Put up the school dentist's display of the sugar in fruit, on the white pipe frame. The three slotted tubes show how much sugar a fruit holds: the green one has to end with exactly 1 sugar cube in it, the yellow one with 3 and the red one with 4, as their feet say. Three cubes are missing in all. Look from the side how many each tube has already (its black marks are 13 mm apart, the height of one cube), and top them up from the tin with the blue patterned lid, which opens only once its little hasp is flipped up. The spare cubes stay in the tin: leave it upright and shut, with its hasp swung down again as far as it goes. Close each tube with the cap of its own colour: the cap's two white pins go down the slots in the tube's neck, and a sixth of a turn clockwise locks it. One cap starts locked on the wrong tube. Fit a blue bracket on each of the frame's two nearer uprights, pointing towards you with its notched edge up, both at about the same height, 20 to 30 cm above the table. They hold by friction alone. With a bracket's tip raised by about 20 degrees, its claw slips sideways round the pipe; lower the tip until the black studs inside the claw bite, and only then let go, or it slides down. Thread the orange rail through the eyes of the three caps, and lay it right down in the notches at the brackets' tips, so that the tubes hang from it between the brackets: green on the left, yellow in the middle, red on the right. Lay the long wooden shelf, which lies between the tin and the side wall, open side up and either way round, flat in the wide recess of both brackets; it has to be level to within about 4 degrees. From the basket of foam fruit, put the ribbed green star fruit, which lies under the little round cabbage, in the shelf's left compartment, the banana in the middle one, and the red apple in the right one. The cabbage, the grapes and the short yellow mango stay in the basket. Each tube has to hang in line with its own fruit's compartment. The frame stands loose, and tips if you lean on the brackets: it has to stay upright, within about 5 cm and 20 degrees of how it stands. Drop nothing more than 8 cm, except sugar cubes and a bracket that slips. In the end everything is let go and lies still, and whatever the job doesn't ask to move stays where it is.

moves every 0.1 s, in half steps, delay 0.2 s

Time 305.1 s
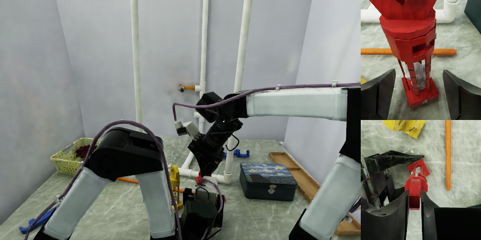C521 R519593378455588515536502593011 L523621381524506597597501475064

R504508498
R504506498
R504506498
R504506498
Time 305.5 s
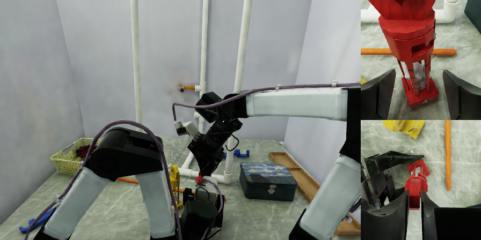C521 R518593379455588516537502593011 L523621381524506597597501475064

R504506498
R504506498
R504506498
R504506498
R504506498
R504506498
R504506498
R504506498 L500500500500500500495
R504506498 L500500500500500500495
R504506498 L500500500500500500490
R504506496 L500500500500500500490
R504506496 L500500500500500500490
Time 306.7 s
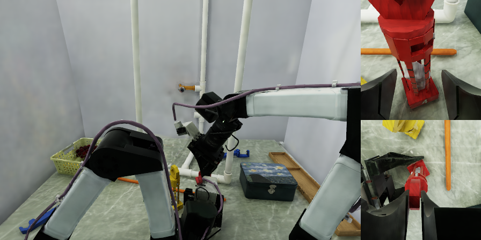C521 R518593379455588516537502593011 L523621381524506597597501475058

R504506498 L500500500500500500490
R504506498 L500500500500500500490
R504506496 L500500500500500500490
R504506496 L500500500500500500490
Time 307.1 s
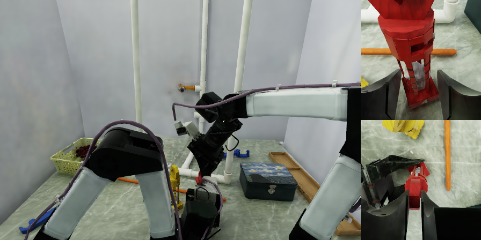C521 R518593379455588516537502593011 L523621381524506597597501475045

R504506496 L500500500500500500490
R504506496 L498500500500500500490
R504506498 L500500500500502500490
R504506496 L502500500500502500490
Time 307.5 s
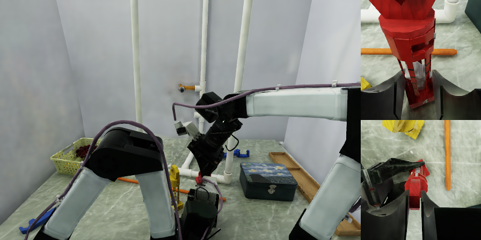C521 R518593379455588516537502593011 L522621381524506597597501476033

R504506496 L502500500500502500495
R504506496 L502500500500502500495
R504506496 L502500500500502500495
R504506496 L502500500500502500505
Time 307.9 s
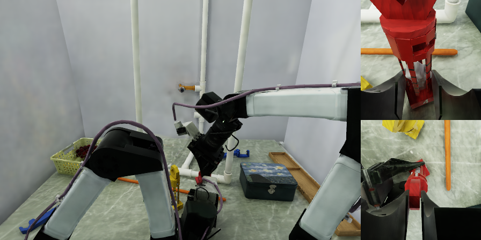C521 R518593379455588516537502593011 L522621381524506597597501476032

R504506496
R504506496
R504506496
R504506496
R504506496
R504506496
R506506496500502500490
R506506494504502504490
R506506496504516504490
R504504496502530504490
R502504500500544502490
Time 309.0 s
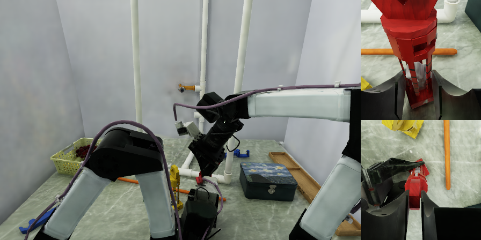C521 R519593378454587519539501592011 L523622381525506597597502475031

R502504502500554502490
R502504504500560502490
R504504504498562502490
R504504504498564502490
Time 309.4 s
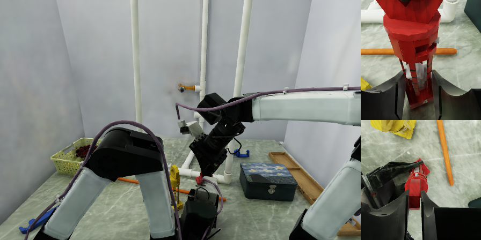C521 R520593378459586529557500582011 L523622381525506597597502475031

R504506504498564502490
R504506504498564502490
R506506502498564502490
R506506502496566502490
